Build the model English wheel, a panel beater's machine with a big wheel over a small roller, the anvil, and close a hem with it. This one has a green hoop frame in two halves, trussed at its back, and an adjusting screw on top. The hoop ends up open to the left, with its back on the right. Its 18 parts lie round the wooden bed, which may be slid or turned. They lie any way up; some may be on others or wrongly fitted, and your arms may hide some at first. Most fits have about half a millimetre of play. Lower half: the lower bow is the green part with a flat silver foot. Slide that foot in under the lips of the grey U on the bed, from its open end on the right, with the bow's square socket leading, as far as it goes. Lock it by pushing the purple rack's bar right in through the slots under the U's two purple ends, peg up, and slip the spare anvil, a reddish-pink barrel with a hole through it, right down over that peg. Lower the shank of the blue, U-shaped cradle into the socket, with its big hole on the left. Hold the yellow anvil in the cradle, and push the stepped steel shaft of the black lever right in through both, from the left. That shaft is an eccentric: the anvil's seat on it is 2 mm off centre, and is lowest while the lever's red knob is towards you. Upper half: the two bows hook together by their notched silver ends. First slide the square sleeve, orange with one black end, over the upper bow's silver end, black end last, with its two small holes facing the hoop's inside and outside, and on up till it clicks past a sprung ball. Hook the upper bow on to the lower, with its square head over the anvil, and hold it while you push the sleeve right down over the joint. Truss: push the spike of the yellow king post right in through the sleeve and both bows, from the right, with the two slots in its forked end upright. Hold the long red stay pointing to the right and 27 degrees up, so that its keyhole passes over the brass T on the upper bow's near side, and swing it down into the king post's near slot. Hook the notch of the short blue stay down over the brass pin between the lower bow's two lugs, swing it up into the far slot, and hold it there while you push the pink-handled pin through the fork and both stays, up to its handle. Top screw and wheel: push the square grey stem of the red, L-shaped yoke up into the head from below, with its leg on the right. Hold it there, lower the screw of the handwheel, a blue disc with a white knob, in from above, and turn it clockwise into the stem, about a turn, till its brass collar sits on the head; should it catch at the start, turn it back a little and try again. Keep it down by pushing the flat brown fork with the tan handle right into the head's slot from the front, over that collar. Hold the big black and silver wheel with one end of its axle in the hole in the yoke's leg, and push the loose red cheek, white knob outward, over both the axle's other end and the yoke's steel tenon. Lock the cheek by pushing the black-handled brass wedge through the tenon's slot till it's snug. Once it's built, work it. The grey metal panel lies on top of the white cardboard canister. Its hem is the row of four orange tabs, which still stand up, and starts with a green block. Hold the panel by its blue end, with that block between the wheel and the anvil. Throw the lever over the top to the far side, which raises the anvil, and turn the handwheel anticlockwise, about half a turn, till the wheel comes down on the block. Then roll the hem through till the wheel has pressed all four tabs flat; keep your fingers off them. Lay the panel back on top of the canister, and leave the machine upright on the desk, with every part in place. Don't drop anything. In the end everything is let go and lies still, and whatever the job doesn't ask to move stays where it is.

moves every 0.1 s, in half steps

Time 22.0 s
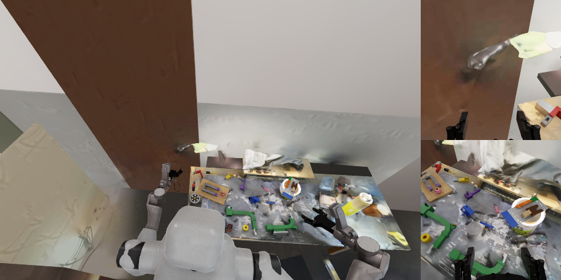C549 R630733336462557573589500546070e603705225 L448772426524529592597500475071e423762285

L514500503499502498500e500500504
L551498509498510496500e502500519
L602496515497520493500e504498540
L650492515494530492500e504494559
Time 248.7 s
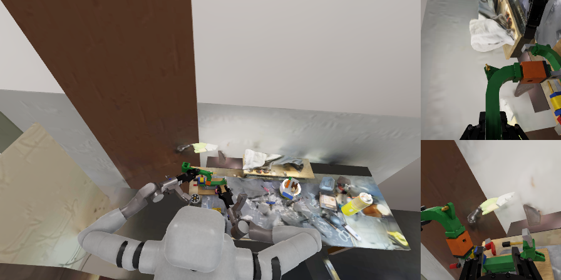C549 R524755383469505595586544525043e612718300 L491733394580520556487598484020e375726304

R508496508503508488500 L532508497509494492490
R504498505502506490500 L524508496507496495490
R504498505503506492500 L524510501505494496490
R502498506503506492500 L527508506507492495490
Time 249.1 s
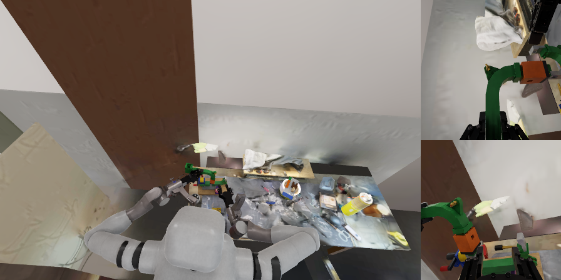C549 R526755384474505597590537522043e611719301 L496734395578513561491599490020e379731305

R505500507503506492500 L531510506506492493490
R506500508502506490500 L528512510506492493490
R506500508502506490500 L527512508507492495490
R505498507503506492500 L525512507505492496490
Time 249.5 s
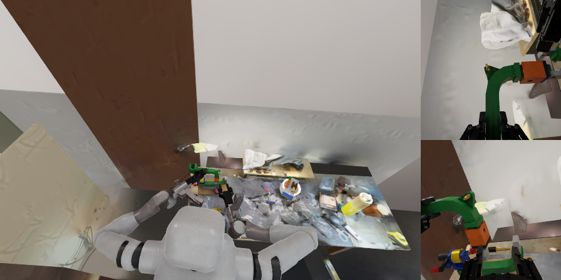C549 R527755385479505598593530519043e610720302 L501734397575506566496600495020e385738306

R506498508503506492500 L524508510503494497490
R506500508502506490500e493516494 L520508511503494497490
R505498507502506490500e494518492 L516504513503494497490e528524503
R507502506501506493500 L516504513503496497490
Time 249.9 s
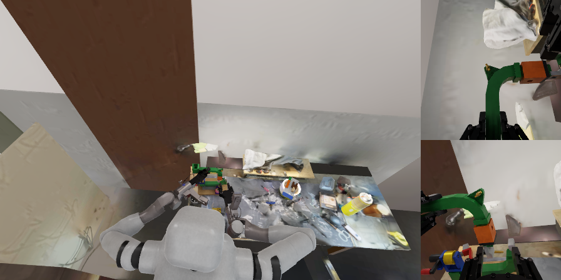C549 R528755386483505598596523515043e609722302 L505735399573503569498600498020e390742307

R504500505502506495500 L514506512
R502498506502506495500 L511506511502496499490
R501500506502504495500 L513504510504494498490
R502500506e496516486 L512504508
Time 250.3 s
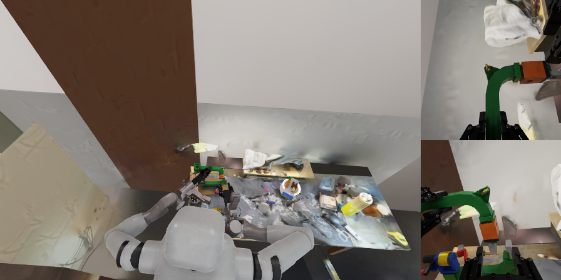C549 R528755387486504599597519513043e608724302 L508736401571500571499600500020e394745308

R504500505501502497500e498516481 L509504505
R509502505501506493500 L502502504
R506500508502508490500
R504498509502506490500
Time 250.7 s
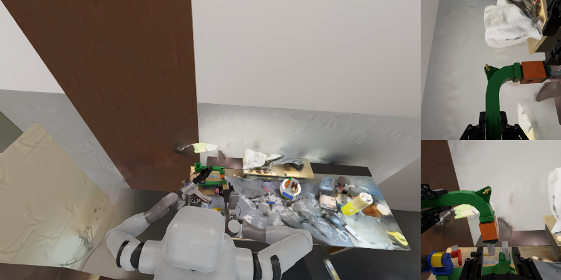C549 R529755388490504599599514510043e607727301 L508736401570500571500600500020e395745309

R504498509502506490500e492520491
R505498513502508490500e490526487
R504502509502506495500
R503500507502506495500
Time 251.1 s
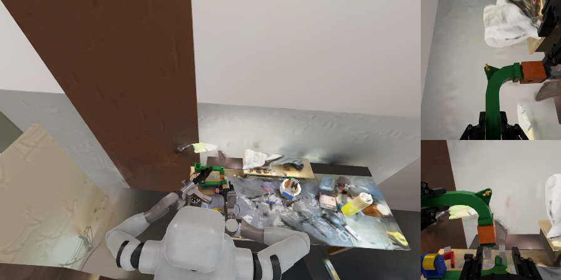C549 R530755390494503600600507506043e605730300 L508736401570500571500600500020e395745309

R504500509501506493500
R500498511503504492500e488522488
R503498512503506492500e488526483
R506504508501508493500
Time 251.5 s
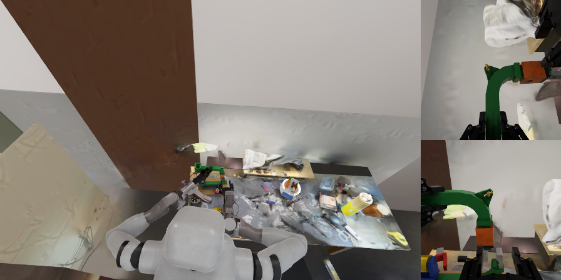C549 R530755392498501600600501502043e603733299 L508736401570500571500600500020e395745309

R503500507
R500498504
Re497510488
Re499510487
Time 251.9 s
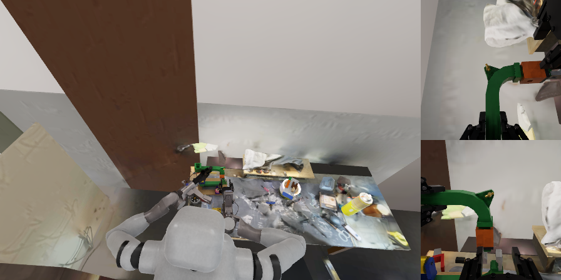C549 R530755392499501600600499501043e602735298 L508736401570500571500600500020e395745309

hold
hold
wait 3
L504500500
L506502499
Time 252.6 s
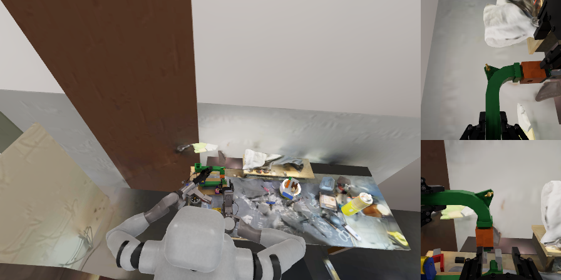C549 R531755392499501600600500501043e602735297 L509736401570500571500600500020e395745309

L506502499
L507502501
L509502501
L511502500
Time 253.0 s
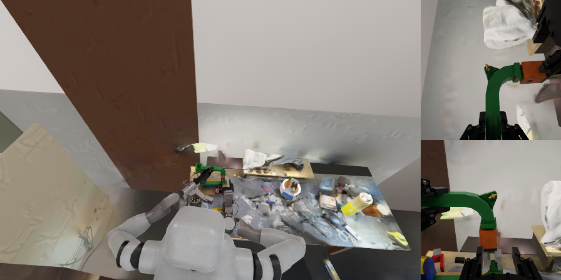C549 R531755392499501600600500501043e602735297 L510737401570500571500600500020e396746309

L512502502
L512504502
L509506501
L509506501
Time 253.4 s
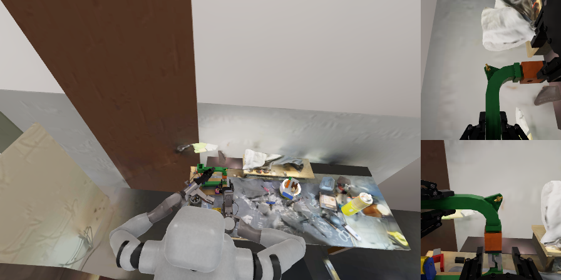C549 R531755392499501600600500501043e602735297 L512738401570500571500600500020e398747310

L512504502
L512502502
L506500499
hold
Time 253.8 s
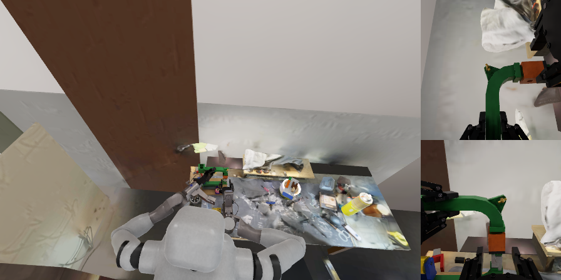C549 R531755392499501600600500501043e602735298 L514738401570500571500600500020e399747310

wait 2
R501502508
R501504517501498497500
R502502519
R503500516499500498500e493514490
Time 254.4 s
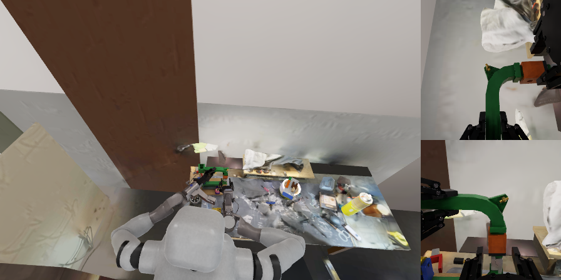C549 R530756395498500600600498502043e602736298 L514738401570500571500600500020e399747310

R501500517e492518486
R504504514499502498500
R500504511
R499500509
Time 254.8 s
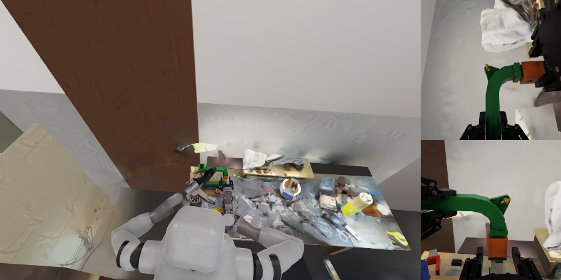C549 R530756398498501600600497502043e600738297 L514738401570500571500600500020e399747310

R500498511
R501498513e493512490
R501498513e492514486
R503502507
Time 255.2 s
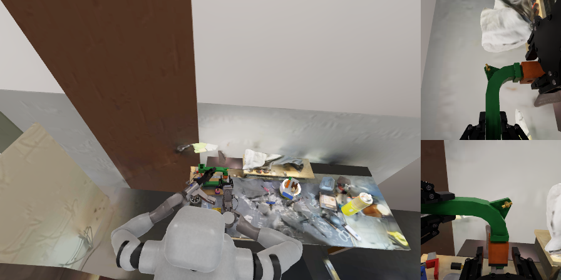C549 R530756400498501600600497502043e599739296 L514738401570500571500600500020e399747310

R501502506
R499500507
R499500509
R502498510
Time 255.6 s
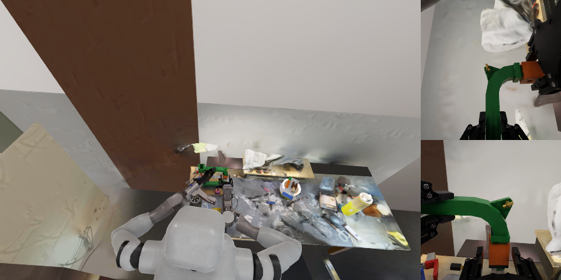C549 R530756401498501600600497502043e598740296 L514738401570500571500600500020e399747310

R503498512e493508494
R501498513e492510492
R501502508
R500502504500500500486
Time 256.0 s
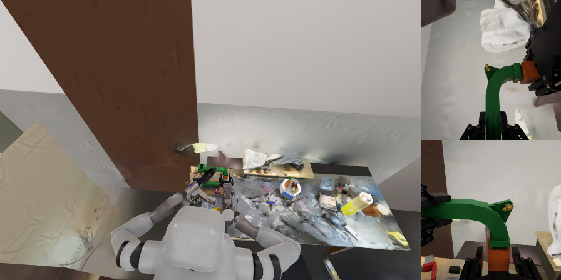C549 R530756403498501600600497502041e597741295 L514738401570500571500600500020e399747310

R501500502500500500486
R500500500500500500476
R500500500500500500483
R500500500500500500487
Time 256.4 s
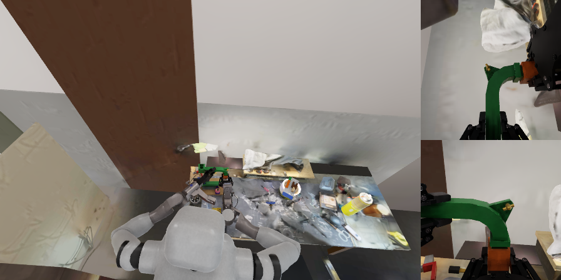C549 R530756403498501600600497502029e597741295 L514738401570500571500600500020e399747310

R500500500500500500487
R500500500500500500487
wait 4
R500500500501500502508
R502498499500500504500
hold
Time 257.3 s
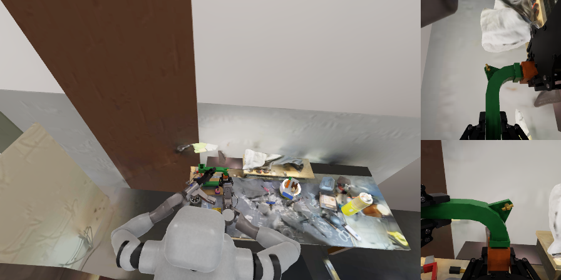C549 R531756403498501600600498502029e597741295 L514738401570500571500600500020e399747310

R502498499500500504500
R504502498
R504506498
R504508500
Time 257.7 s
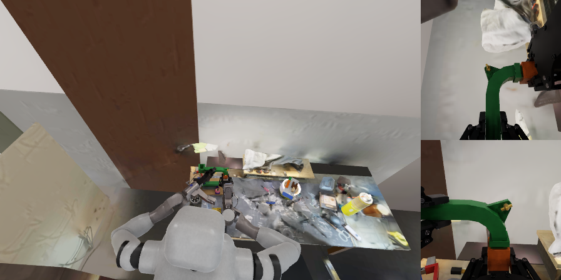C549 R531756403498500600600500502029e597741295 L514738401570500571500600500020e399747310

R504512500
R504516500
R504520500e493510490
R504520498e493510490
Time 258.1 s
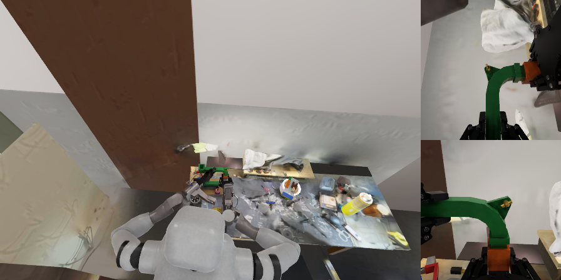C549 R531757403498500600600500502029e597742294 L514738401570500571500600500020e399747310

R504518498
R502514499
R502516499
R502514499
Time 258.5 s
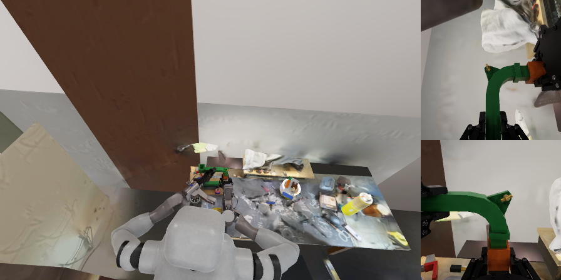C549 R531759403498499600600500502029e596743294 L514738401570500571500600500020e399747310

R502516499
R504520498
R504524498
R504524498
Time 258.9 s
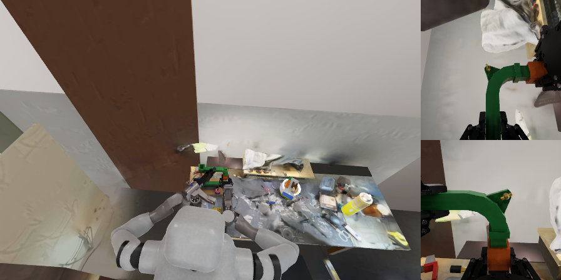C549 R531760404498499600600500502029e596743294 L514738401570500571500600500020e399747310

R503522497
R501514497
R501512497
R503512497
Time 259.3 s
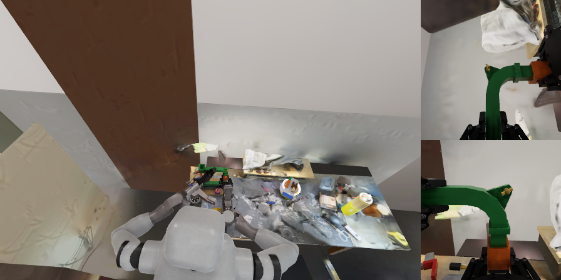C549 R531761404498500600600500502029e596744294 L514738401570500571500600500020e399747310

R503510497
R501510497
R501510497
R501510497
R501510497
R501510497
R501508497
R501506497
R502506499
R502504499
R502504499
R502506499
R502510499
R502512499
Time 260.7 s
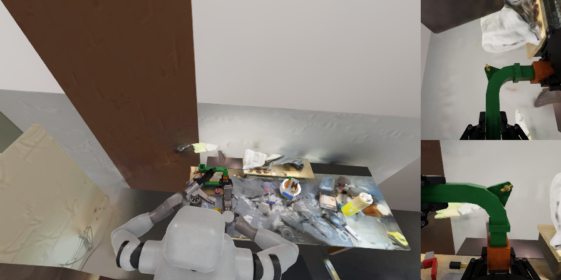C549 R531762404498500600600500502029e595744294 L514738401570500571500600500020e399747310

R502514499
R502516499
R502516499
R502514499
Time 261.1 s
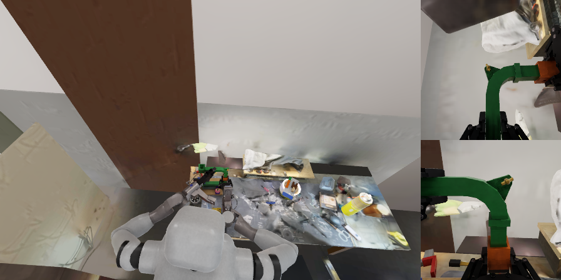C549 R531764404498500600600500502029e595744293 L514738401570500571500600500020e399747310

R502512499
R500512500
R500514500
R502512499
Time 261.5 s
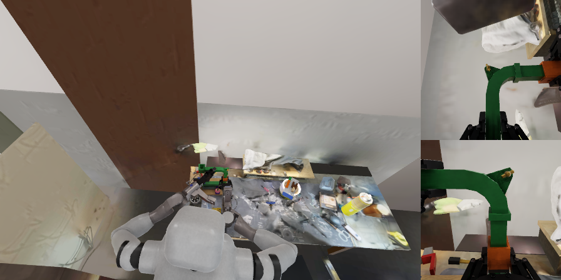C549 R531766404498500600600500502029e594745293 L514738401570500571500600500020e399747310

R502510499
R500510500
R500512500
R500510500
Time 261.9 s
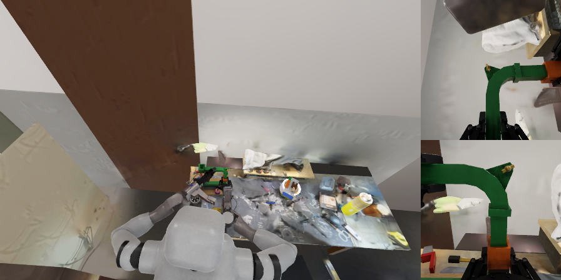C549 R531767404499500600600500501029e594745293 L514738401570500571500600500020e399747310

R502512499
R501514497
R501516497
R501514497
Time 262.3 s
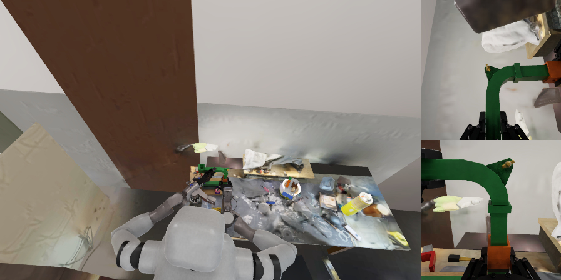C549 R531768404498500600600500502029e594745293 L514738401570500571500600500020e399747310

R501510497
R501508497
R502506499
R502506499
R502506499
R502506499
R502504499
R502504499
R500502500498500501514 L499500503500498500514
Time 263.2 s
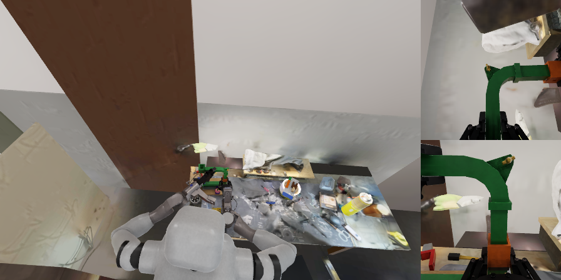C549 R531769403498501600600500502031e593745293 L514738401570500571500600500021e399747310

R497498499 L497498503
R497492499503500501508 L496500502500498500509
R498490501 L494502501
R498494501 L494504501
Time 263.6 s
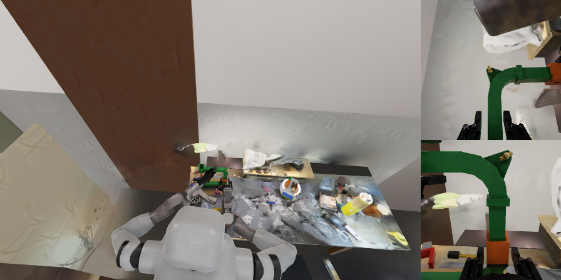C549 R531770403499501600600500501041e593745293 L515737401570500571501600500031e399748310

R498492501 L493504503
R497486493 L486504497
R496482486 L481504491
R497480484 L478504490
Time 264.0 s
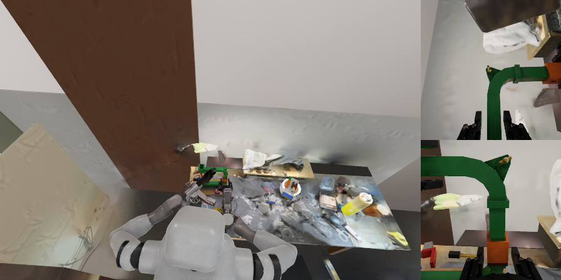C549 R531768401499501600600500501041e594745292 L513738399570500571500600500031e398747309

R498484490 L482502494
R498484490 L483502496
R498484490 L482502494
R497484488 L481502495
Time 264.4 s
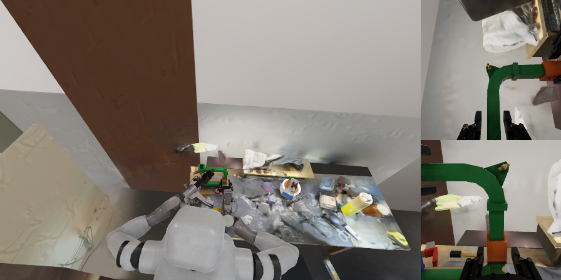C549 R531767399499501600600500501041e595745291 L511738397570500571500600500031e395747307

R498484490 L483502496
R496484491 L484502498
R497486493 L484502498
R498488494 L487502499
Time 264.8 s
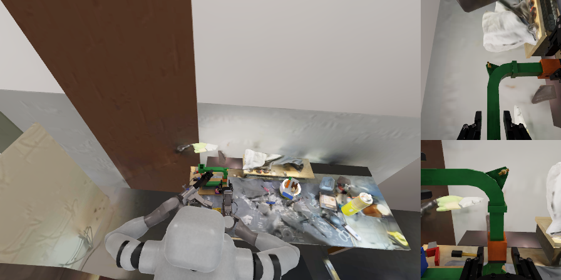C549 R531766397499501600600500501041e596744290 L509738395570500571500600500031e394746305

R499488494e501504487 L487502499
R499486494e500504485 L486502497
R499486494 L486502497
R498484494 L487502499
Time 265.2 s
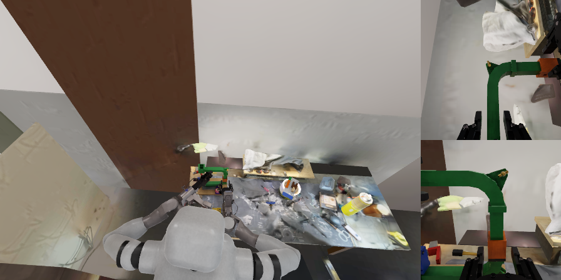C549 R531765396499501600600500501041e596745288 L508738394570500571500600500031e392745304

R499484494 L485502500
R499484494 L484502498
R499484494 L486502497
R499484494 L486502497
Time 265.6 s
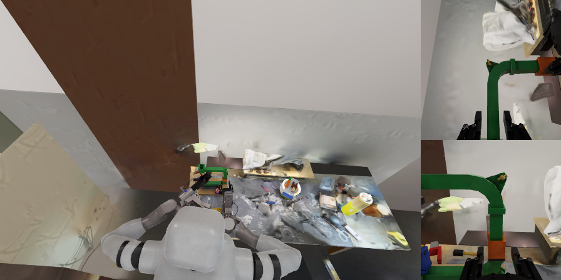C549 R531764394499501600600500501041e597744287 L507738393570500571500600500031e391744303

R498486494 L487502499
R498488496e497504488 L490502502
R497490499e498506490 L493502503
R498492501 L493502505
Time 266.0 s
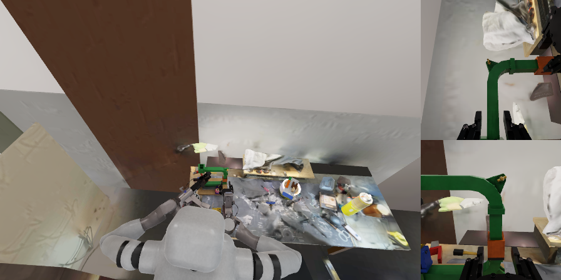C549 R531763393499501600600500501041e597745286 L506738392570500571500600500031e390744302

R499490503 L493502505
R499490503 L493502505
R499490503 L493502505
R499490503 L493502505
R499490503 L493502505
R499490503 L496502502
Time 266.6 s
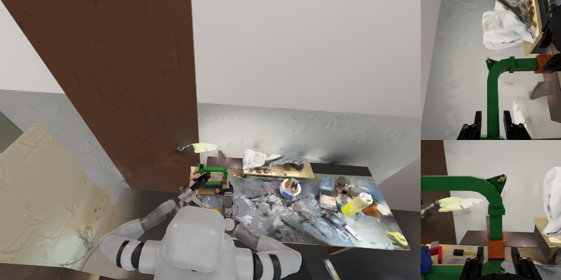C549 R531763394499501600600500501041e597745286 L506738392570500572500600500031e390744302

R498492501 L498502501
R498494501
R500496500
R500496500
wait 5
R501486502 L496498500501504502500
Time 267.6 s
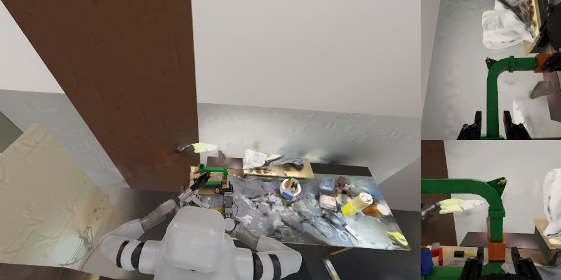C549 R531762394498500600600500502041e597745286 L505738392570500571500600500031e389744302

R500476500 L490496498501506502500
R501470502 L487490499503506501500
R501470502 L490488496503508501500
R501468502 L490488496503508501500
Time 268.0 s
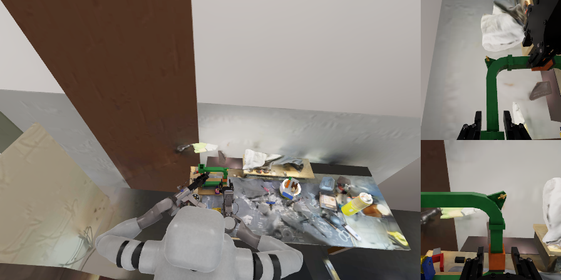C549 R531756394498500600600500502041e598743286 L503738392573501568498600500031e386741302

R500470500 L490488498503506501500
R500474500 L492488497503506501500
R500474500 L491488495503508501500
R503472501e501502491 L491488493501510502500
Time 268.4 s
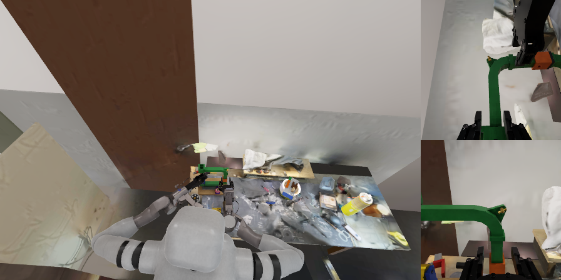C549 R531750394498500600600500502041e599743287 L501737391577501564497600501031e383738302

R503470501e498504490 L489488494501510502500
R502474499 L489486494503510503500
R497474499 L489488494503510503500
R499472498 L490488496501510502500
